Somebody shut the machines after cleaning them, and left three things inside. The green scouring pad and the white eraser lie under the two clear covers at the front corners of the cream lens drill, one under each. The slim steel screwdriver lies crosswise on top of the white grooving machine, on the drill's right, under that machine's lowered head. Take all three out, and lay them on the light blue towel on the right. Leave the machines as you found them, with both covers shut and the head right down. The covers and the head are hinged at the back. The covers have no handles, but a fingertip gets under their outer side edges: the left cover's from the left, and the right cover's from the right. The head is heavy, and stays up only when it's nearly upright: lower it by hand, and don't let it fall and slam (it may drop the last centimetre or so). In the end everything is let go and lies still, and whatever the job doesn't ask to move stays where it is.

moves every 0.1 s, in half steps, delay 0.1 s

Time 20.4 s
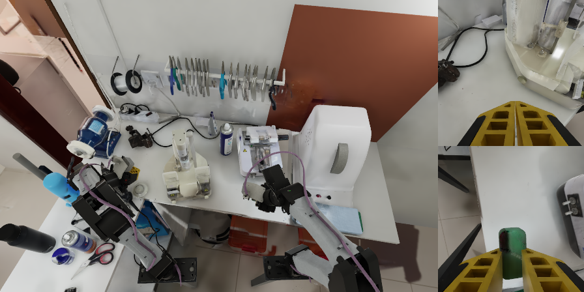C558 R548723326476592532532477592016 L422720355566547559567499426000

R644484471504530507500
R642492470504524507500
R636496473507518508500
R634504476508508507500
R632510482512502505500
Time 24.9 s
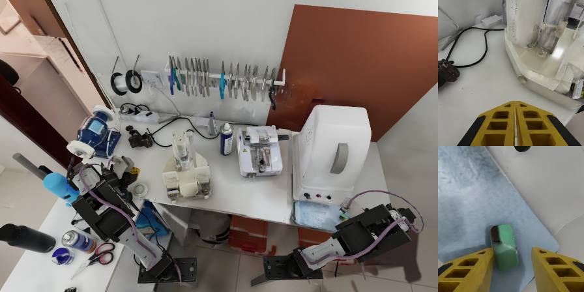C558 R636744315492590544572475565037 L422720355566547559567499426000

R483446494
R472430491496500505500
R429428497499494514493
R389436503499488523493
R346454509501484534488
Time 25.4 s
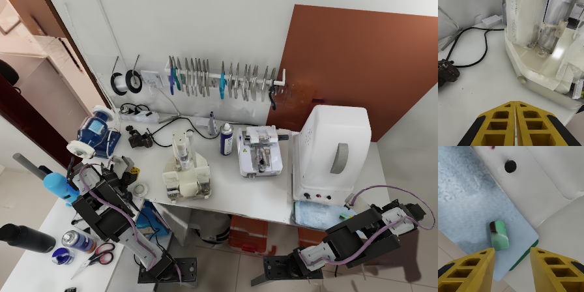C558 R632729315494589545570472565031 L422720355566547559567499426000

R320464515502480540492
R309472512502482545488
R311470511502484547491
R314468514502486547488
R317468515502488547493
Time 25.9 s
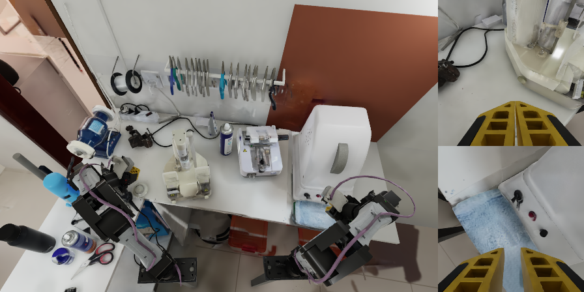C558 R600720320473584546562478576011 L422720355566547559567499426000

R320474520500488548494
R328478525499490547500
R336486539496492546494
R344490550497496543500
R359496564498500540500
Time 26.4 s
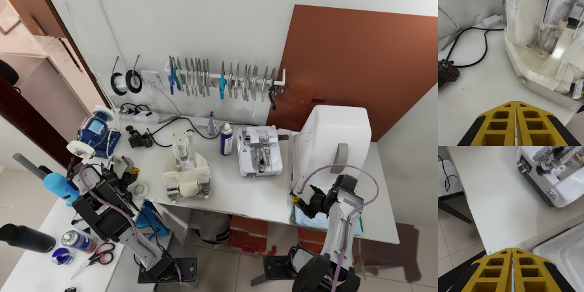C558 R565714325449575541551488585000 L422720355566547559567499426000

R370500574500502537500
R380500585501504534500
R382502588502502531500
R381502593503500530500
R376502594505498529500
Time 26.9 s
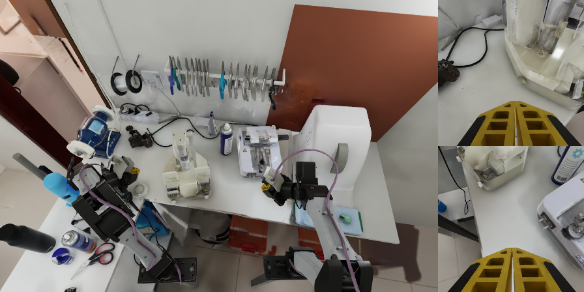C558 R539714337433565536545497589000 L422720355566547559567499426000

R374500597510498529500
R369492602512496530500
R372482610517496530500
R374478614520496528500
R386484607519500521500
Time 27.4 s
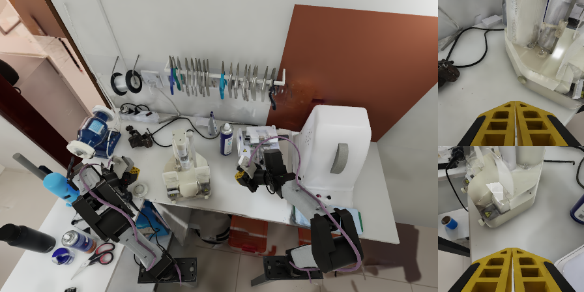C558 R514718352422555530538504592000 L422720355566547559567499426000

R396492596515502514500
R410500584512506509500
R416506575508508507500
R424508553507508505500
R426510535506508503500
